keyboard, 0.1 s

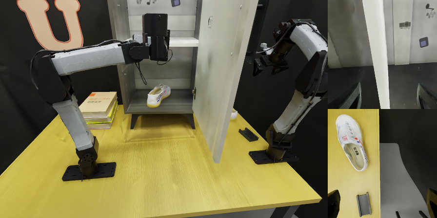R 511 244 803, -3 88 48, 100 -2 10, 98. L -14 87 696, 3 1 100, 8 -100 1, 64. Camera 550, 0 49 87, 100 1 0

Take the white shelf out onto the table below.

L> d1 f1 w1 l1 x1
